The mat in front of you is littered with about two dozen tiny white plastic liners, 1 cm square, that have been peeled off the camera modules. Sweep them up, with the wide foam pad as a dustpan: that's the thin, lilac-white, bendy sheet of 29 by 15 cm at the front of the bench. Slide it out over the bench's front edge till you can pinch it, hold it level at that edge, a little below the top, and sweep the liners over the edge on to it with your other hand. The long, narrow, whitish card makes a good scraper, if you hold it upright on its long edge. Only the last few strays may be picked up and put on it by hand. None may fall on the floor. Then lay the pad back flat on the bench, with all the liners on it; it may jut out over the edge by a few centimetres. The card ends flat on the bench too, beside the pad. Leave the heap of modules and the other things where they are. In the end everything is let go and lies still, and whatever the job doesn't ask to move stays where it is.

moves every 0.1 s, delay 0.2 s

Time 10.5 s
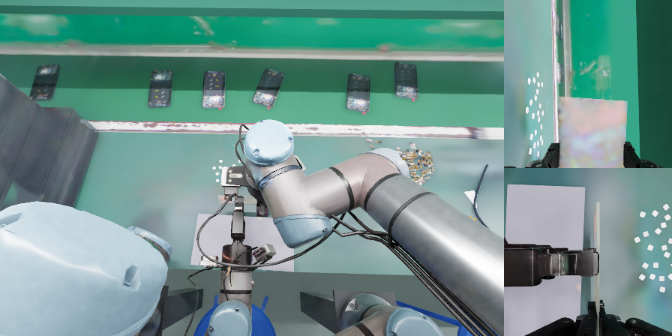C566 R508666294500600500502500600003 L494667296502500600504400500067

hold
hold
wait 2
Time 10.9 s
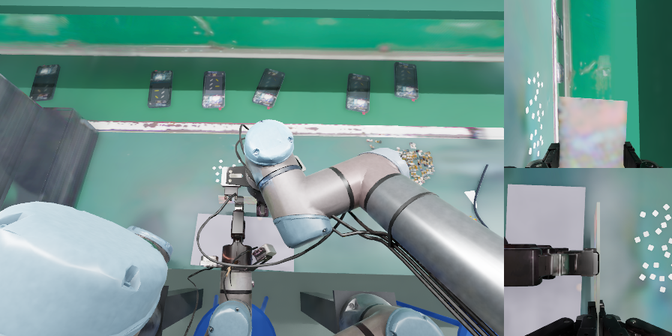C566 R508666294500600500502500600003 L494667296502500600504400500067

hold
hold
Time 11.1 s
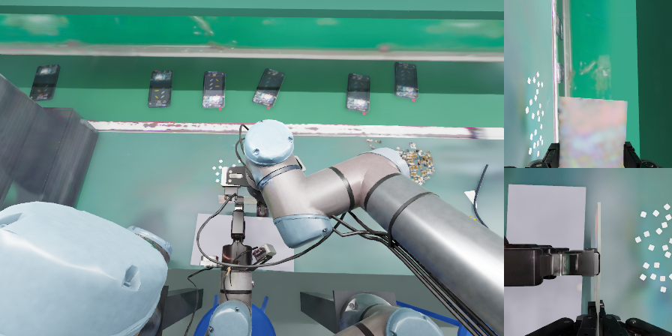C566 R508666294500600499502501600003 L494667296502500600504400500067

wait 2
L500500500500500500518
L500500500500500500518
L500500500500500500518
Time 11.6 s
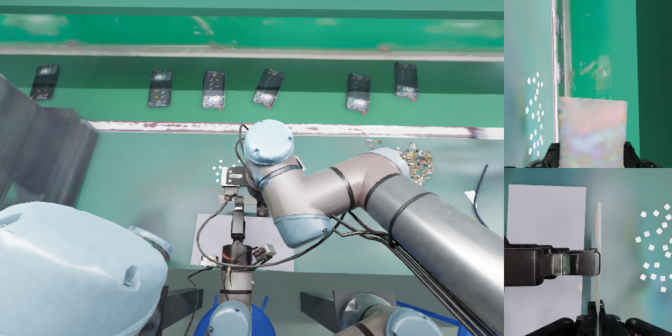C566 R508666294500600499502501600003 L494667296502500600504400500067

L500500499500500500518
L500500491500500500516
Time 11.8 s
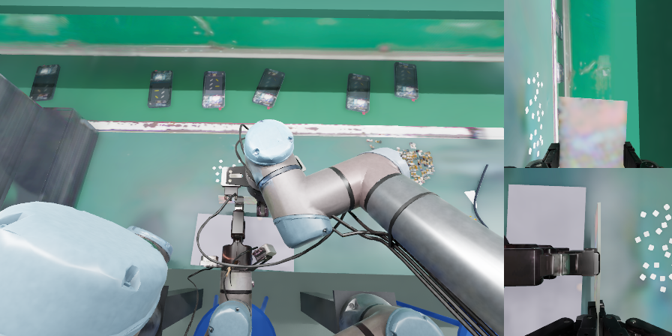C566 R508666294500600500502500600003 L494667296502500600504400500069

R501502498 L500500482
R501502498 L500500460500500500460
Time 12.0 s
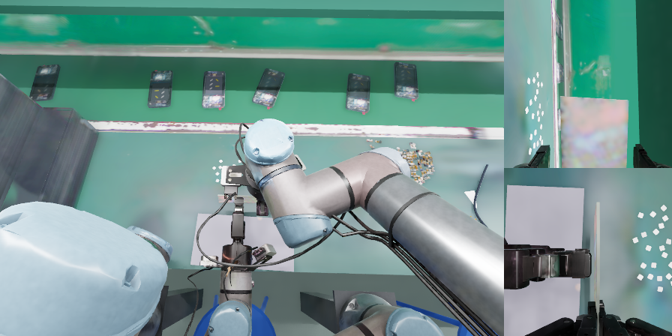C566 R508665294500600501502500600003 L494667296502500600504400500085

R501502498 L499500442500500499460
R494507500 L499505422500500499460
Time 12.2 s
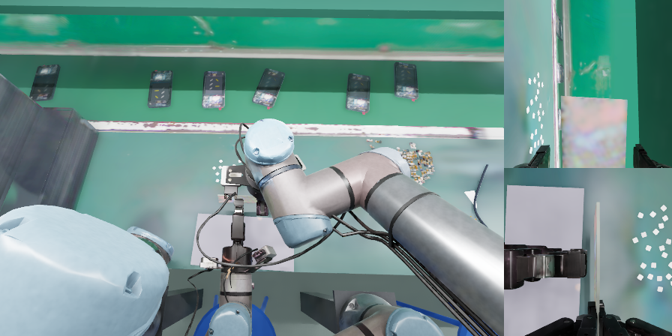C566 R508665294500600501502499600003 L494667293502500600504400500085

R488512501 L498510409
R475523504499500500497 L498521401500500498461
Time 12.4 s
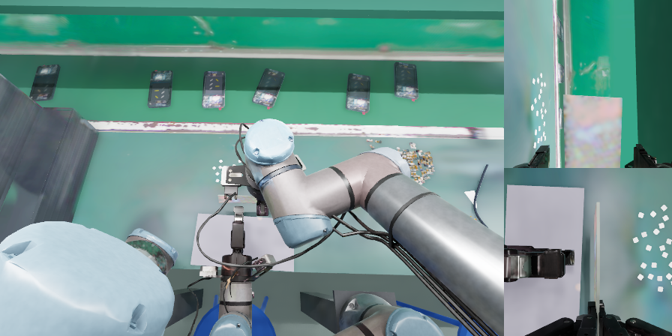C566 R508666294500600500502500600003 L494667286502500600504400500072

R463531507498500500497 L498530397500500497475
R463536508 L498541401500500497487
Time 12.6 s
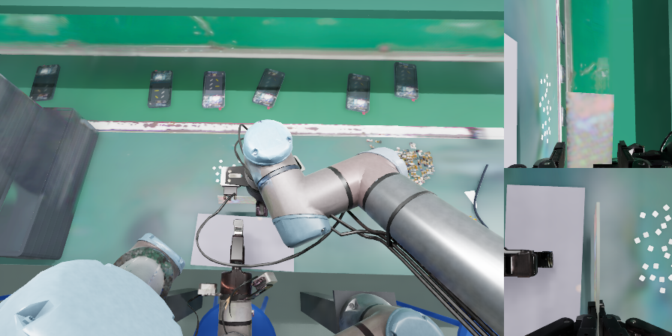C566 R507668294500600500502500600003 L494669275502500600503400500045

R466538507 L499550405500500497487
R476535505 L500554420
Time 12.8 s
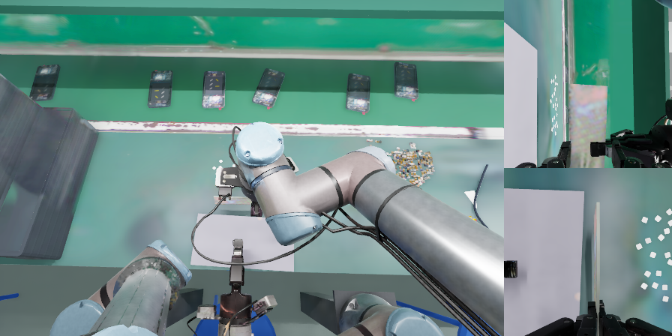C566 R503671295500600499502501600003 L494672263502500600502400500035

R485530504 L501555432
R491521502500500500514 L504548452
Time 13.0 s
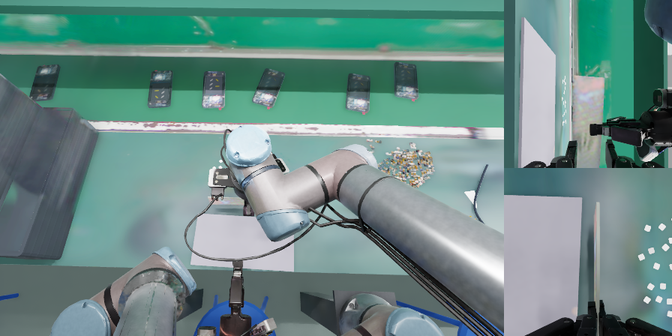C566 R499676296500600498502502600003 L494678252502499600501400499032

R496513501 L507540469
R498507500 L506527482
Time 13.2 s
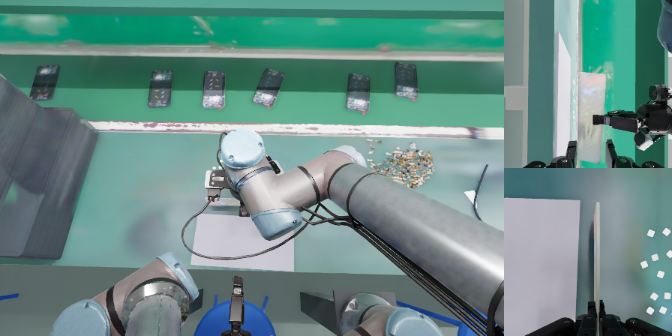C566 R497680296500600498502502600003 L494685244502499600500400499032

R499503500 L505517491
L503509495
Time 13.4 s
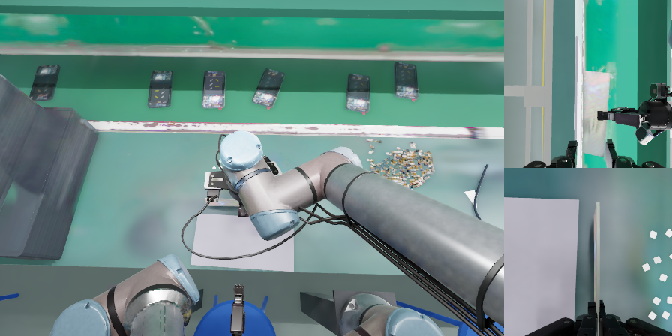C566 R497681296500600498502502600006 L495689241502499600500400499032

R499501500500500500489 L502505497
R499500500500500500489 L501502498
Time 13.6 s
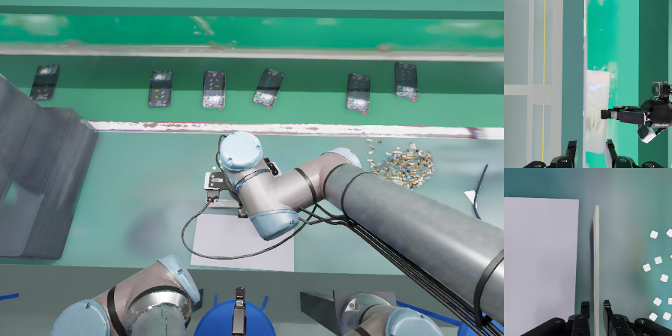C566 R497681296500600498502502600017 L495691240502499600500400499032

R499500500500500500489
hold
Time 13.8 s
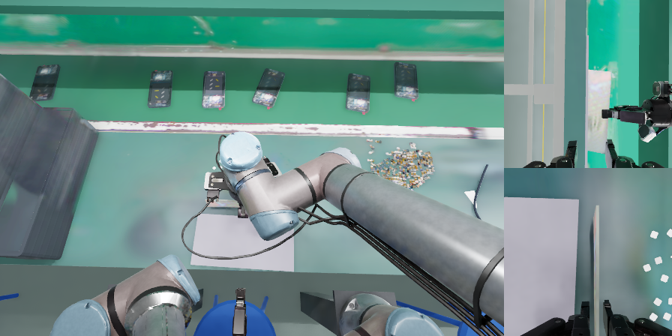C566 R497681296500600498502502600017 L495691240502499600500400499032

R500500501500500500494
hold
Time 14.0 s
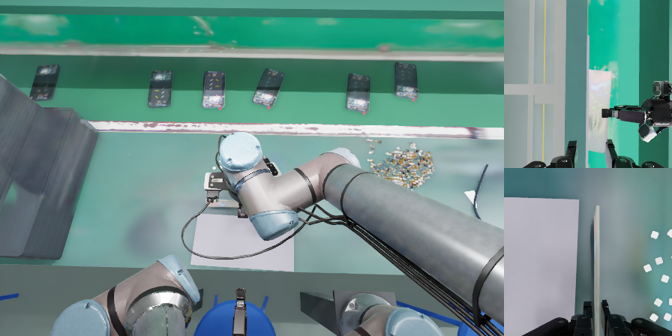C566 R497681296500600498502502600006 L495692239502500600500400500032

hold
hold
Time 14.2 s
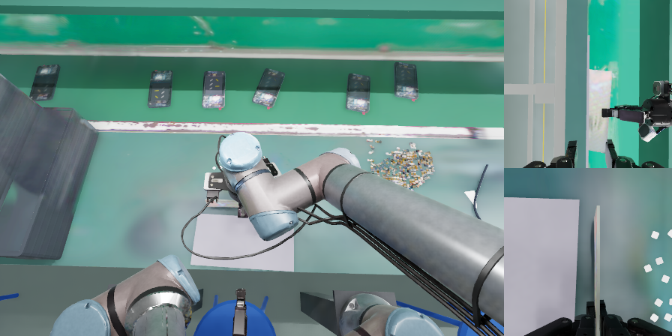C566 R497681296500600498502502600006 L495692239502500600500400500032

R500499500500500500493 L500500502
R500500500500500500493 L500500504
R500500500500500500493 L500500506
L500500509
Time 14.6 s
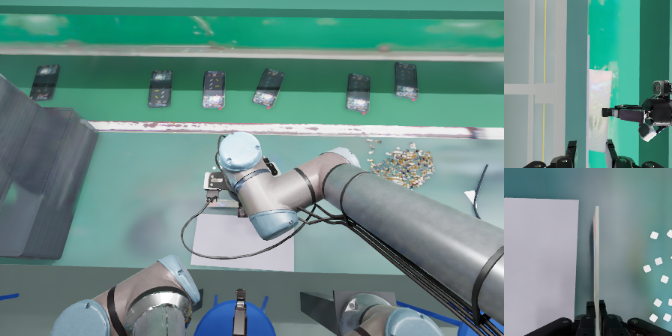C566 R497681297500600498502502600006 L496692239502500600500400500032

R500500491 L500500511
R500500483 L501500513
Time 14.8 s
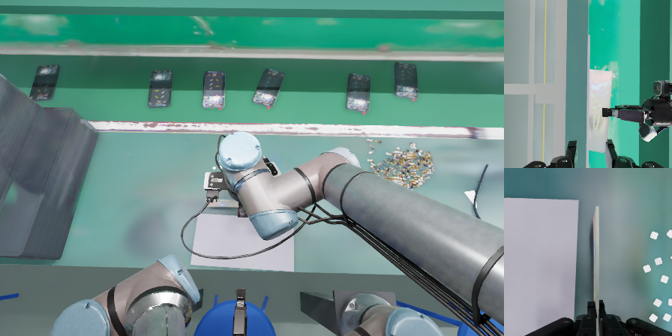C566 R497681297500600498502502600003 L495692240502500600500400500032

R500500473 L501500513
R500500466 L501501513
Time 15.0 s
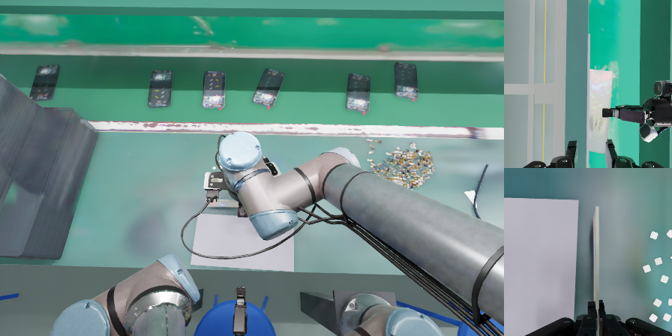C566 R497681296500600498502502600003 L496692241502500600500400500032

R500500462 L501501512
R500500460 L500500512
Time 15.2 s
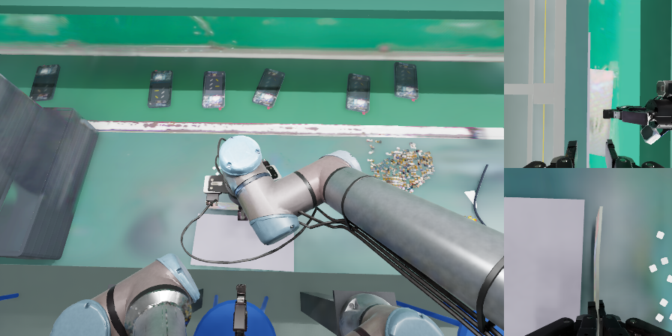C566 R497681292500600498502502600003 L496692243502500600500400500032

R500500462 L500500510
R500500465 L500500508
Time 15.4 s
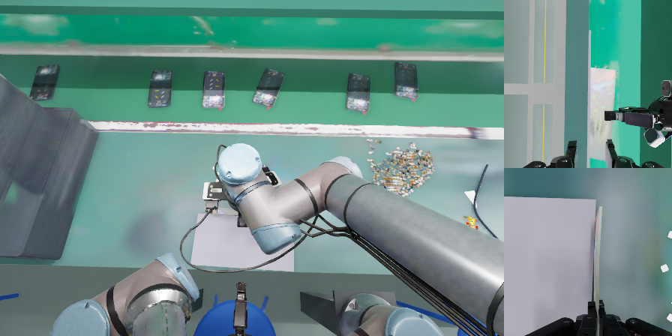C566 R497681288500600498502502600003 L496692244502500600500400500032

R500500474 L500500506
R500500482 L500500504
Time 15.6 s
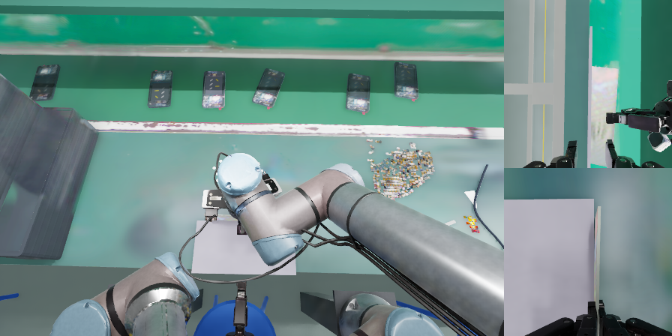C566 R497681283500600498502502600003 L496692245502500600500400500032

R500500490 L500500503
R500500494
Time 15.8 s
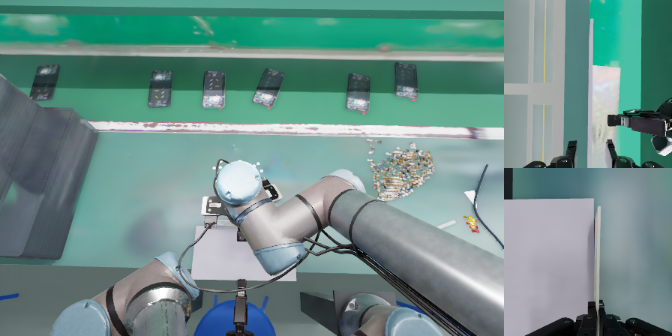C566 R497681281500600498502502600003 L496692246502500600500400500032

R499500497
hold
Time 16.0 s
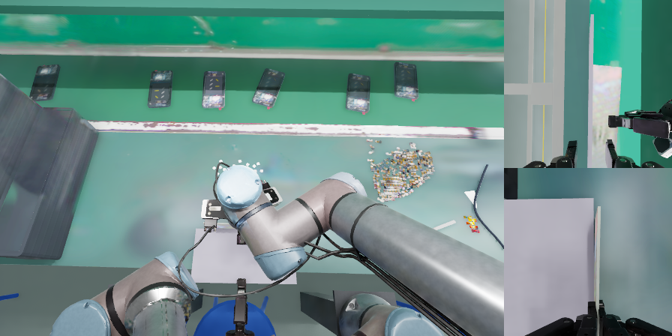C566 R497681279500600498502502600003 L496692246502500600500400500032

hold
hold
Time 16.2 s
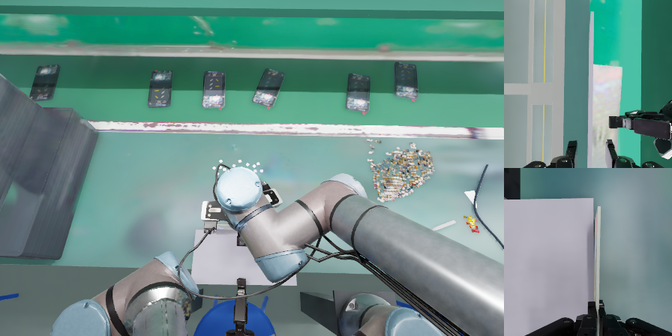C566 R497681279500600498502502600003 L496692246502500600500400500032

R500500502
R500500502
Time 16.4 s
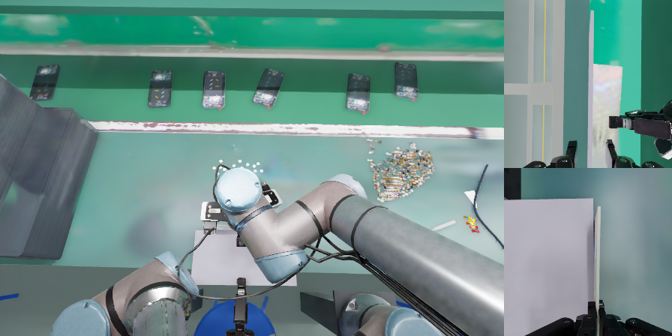C566 R496681279500600498502502600003 L496692246502500600500400500032

R500500502
hold
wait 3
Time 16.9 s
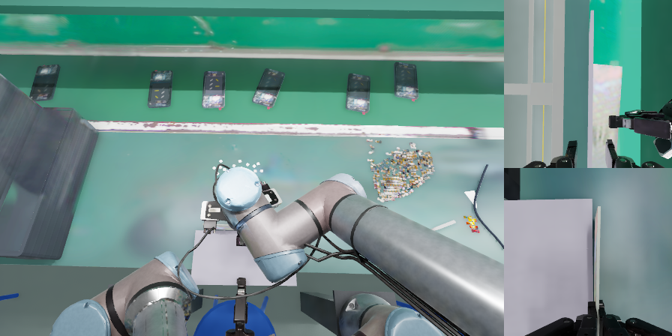C566 R496681279500600498502502600003 L496692246502500600500400500032

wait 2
L500500500500500500468
L500500500500500500468
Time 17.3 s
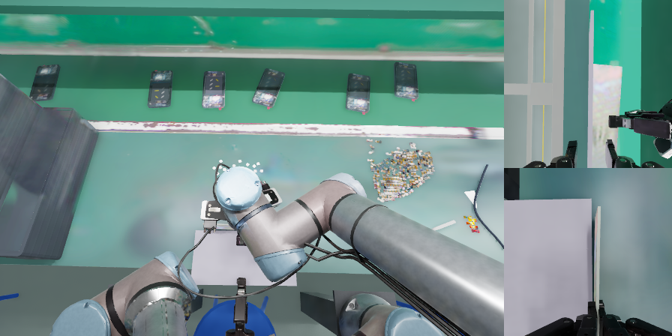C566 R496681279500600498502502600003 L496692246502500600500400500032

L500500500500500500468
hold
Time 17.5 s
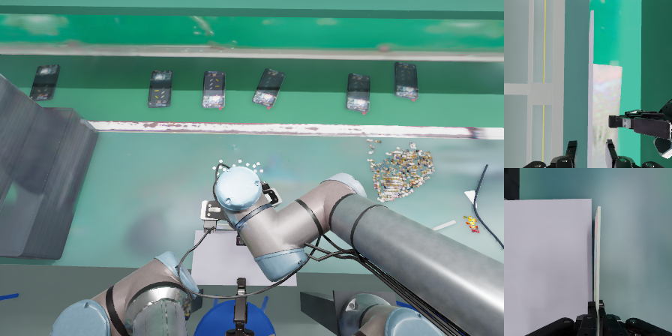C566 R496681279500600498502502600003 L496692246502500600500400500032

L500500500500500500482
hold
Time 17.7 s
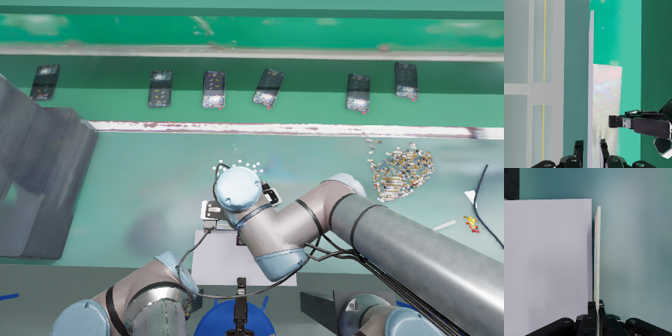C566 R496681279500600498502502600003 L496692246502500600500400500004

hold
R500493505 L500498492
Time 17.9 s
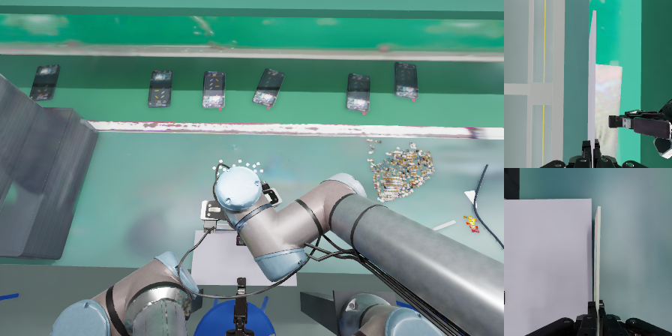C566 R496681279500600498502502600003 L496692246502500600500400500004

R500485511 L501496485
R497482534500499500497 L506496467
R494481556501497500497 L511496451
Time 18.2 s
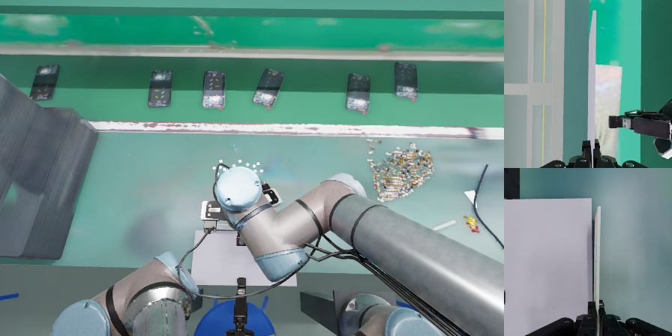C566 R496681279500600498502502600003 L496692246502499600500400499004

R491485579501495500497 L517497433
R488491595500494500497 L521498419
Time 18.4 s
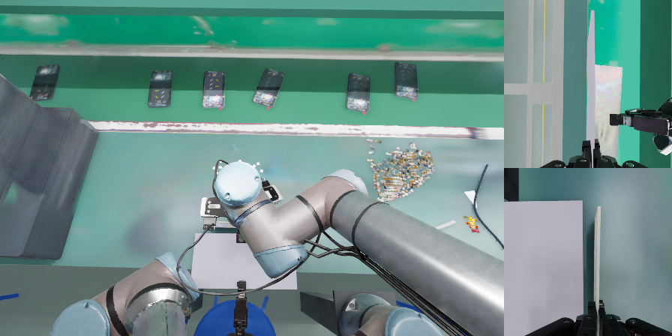C566 R496678283500600498501502600003 L496691242502499600500400499004

R487495606500493500497 L521505420
R486498612500493500497 L520512425
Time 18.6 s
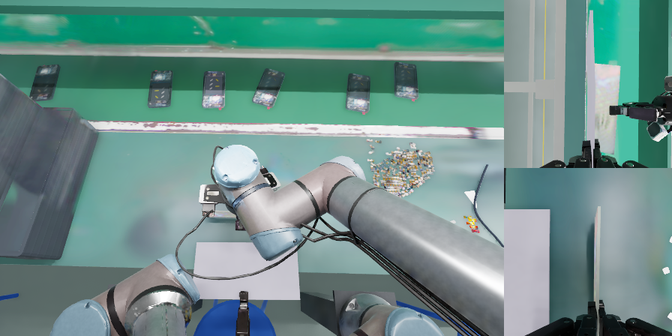C566 R495676293500600498499502600003 L499691233502500600500400500004

R486500614500493500497 L514525447499500500497
R486501613500492500497 L509536466
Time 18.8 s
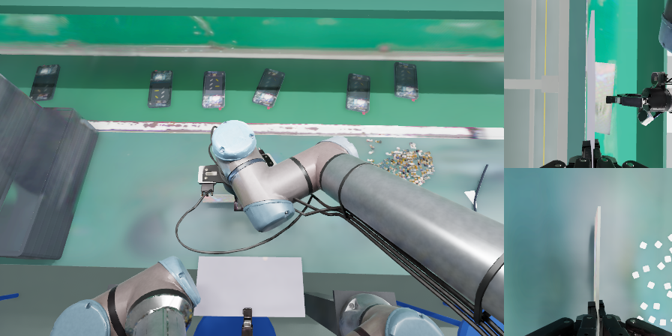C566 R493676306500600498496502600003 L501692223502500600500400500004

R487504602500493500497 L505537482
R489506590500494500497 L502535492
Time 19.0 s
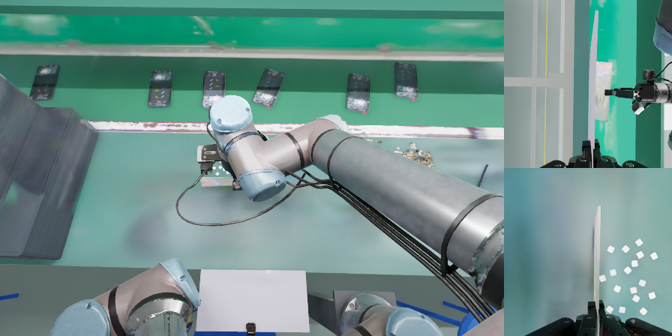C566 R491676319500600498493502600003 L503695217502500600500400500004

R492513565500496500497 L501525497
R495518543 L501516499
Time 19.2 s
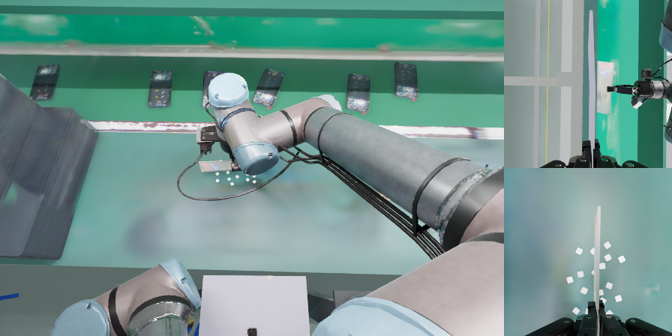C566 R490676331500600498490502599003 L503699215502500600500400500004

R498516525 L500509499
R499512513 L500505500
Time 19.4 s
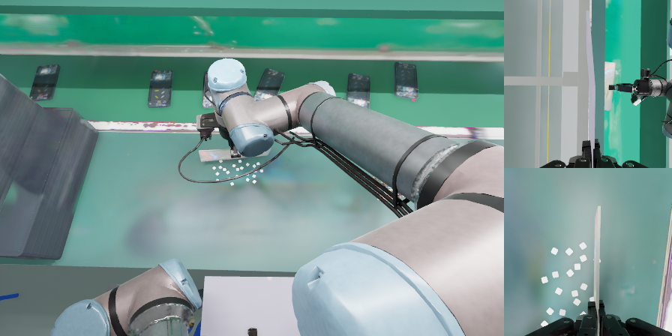C566 R489677339500600498489502599003 L503702215502500600500400500004

R500507507 L500502500
R500504504
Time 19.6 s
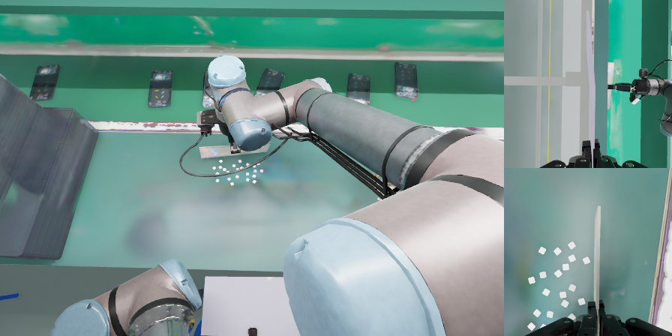C566 R489679341500600498488502599003 L503703215502500600500400500004

R500502503
hold
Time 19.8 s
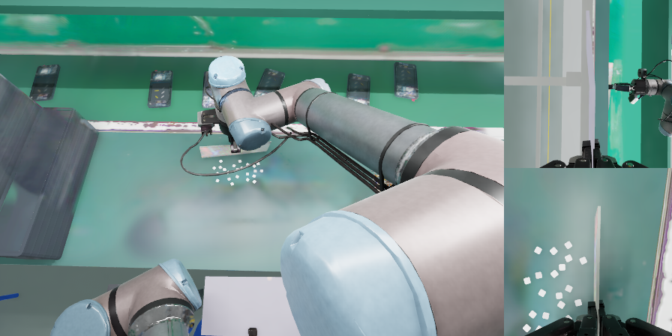C566 R489680342500600498488502599003 L503703215502500600500400500004

hold
hold
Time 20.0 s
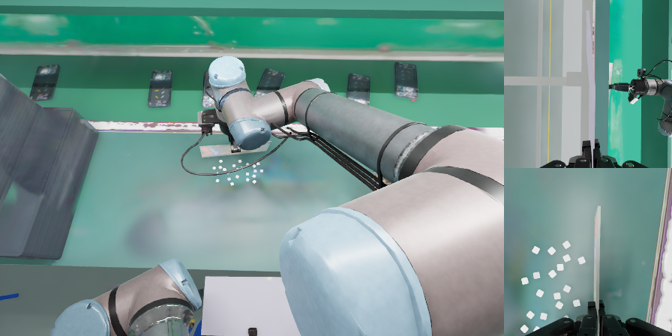C566 R489681342500600498488502599003 L503703215502500600500400500004

hold
hold
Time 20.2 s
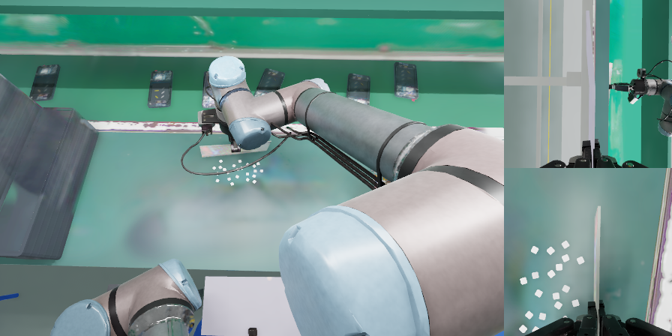C566 R489681342500600498488502599003 L503703215502500600500400500004

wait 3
R500501497 L500500506
R501503495 L500500512
R502504491 L501500521
R502504488 L501500528
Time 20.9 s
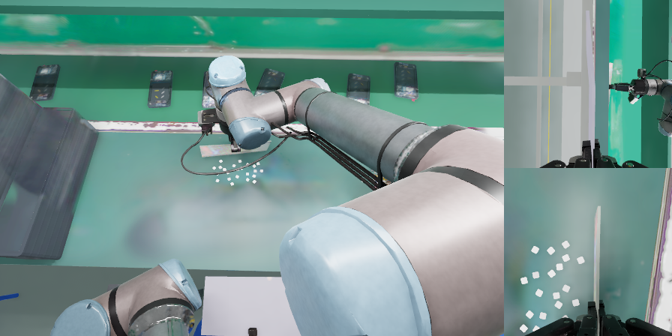C566 R489681342500600498488502599003 L503703215502500600500400500004

R503503481 L501498531
R504502475 L501497532
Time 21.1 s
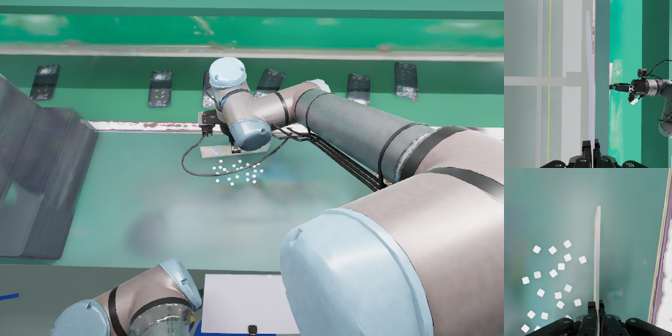C566 R489681341500600498488502599003 L503703218502500600500400500004

R506501466 L501496529
R507501458 L501496526
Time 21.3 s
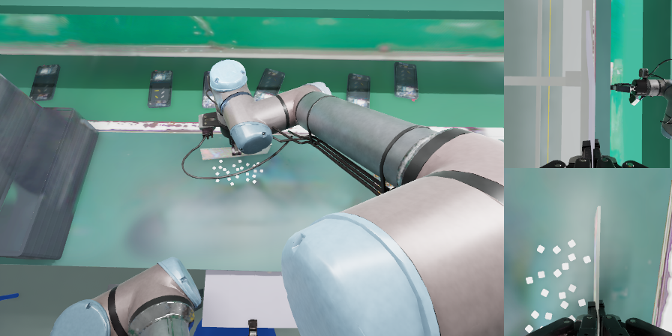C566 R490681339500600498488502599003 L504703222502500600500400500004

R508501453 L501497519
R509501449 L500498512
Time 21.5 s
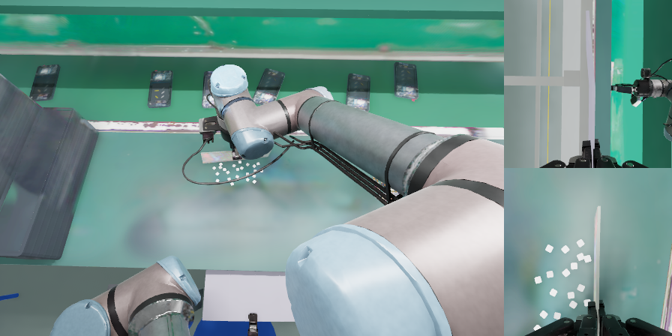C566 R490681335500600498488502599003 L504703225502500600500400500004

R509501447 L500498507
R510501447 L500499504
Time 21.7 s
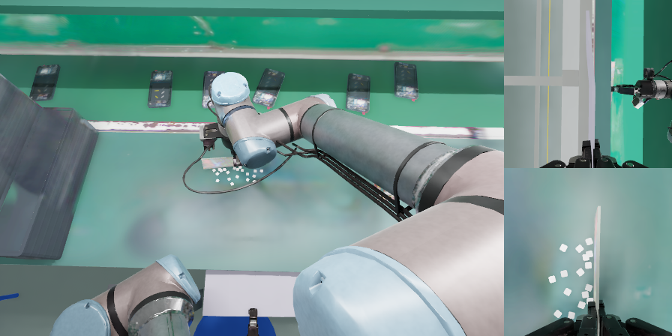C566 R491681329500600498488502599003 L504702227502500600500400500004

R510501446 L500499502
R510501446
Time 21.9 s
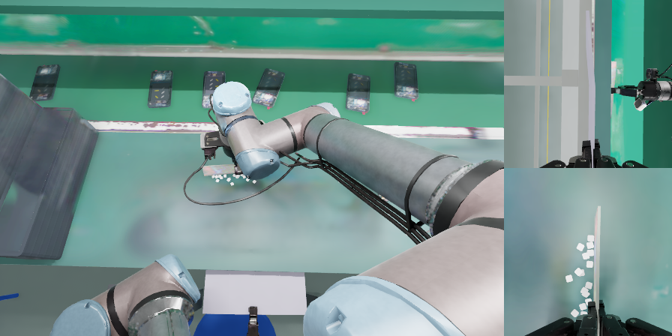C566 R492681322500600498488502599003 L504702228502500600500400500004

R510501446
R510501446
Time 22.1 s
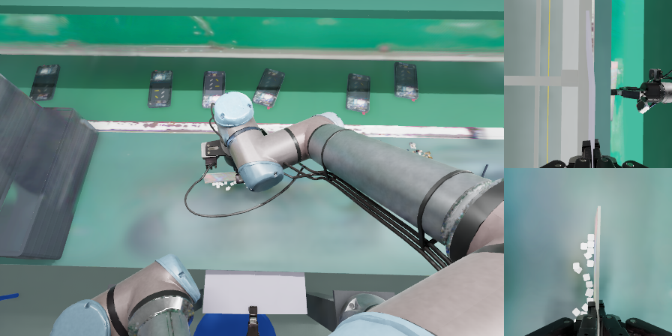C566 R494681316500600498488502599003 L504702228502500600500400500004

R510501446
R510501446
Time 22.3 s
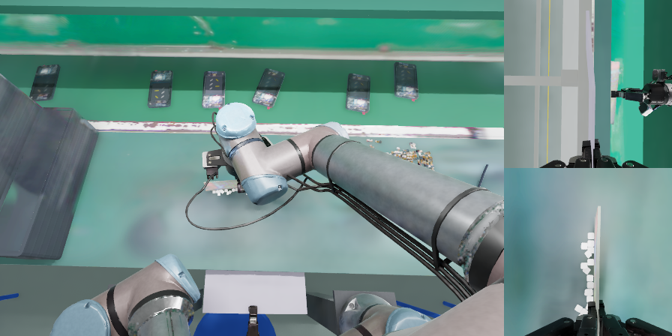C566 R495681310500600498488502599003 L504702228502500600500400500004

R510501446
R510501446
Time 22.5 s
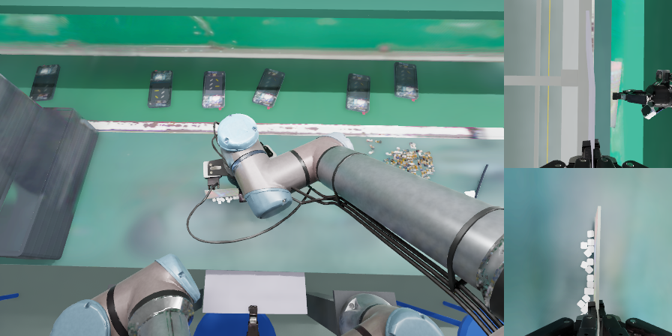C566 R496681303500600498488502599003 L504702228502501600500400501004

R510501446
R510501446
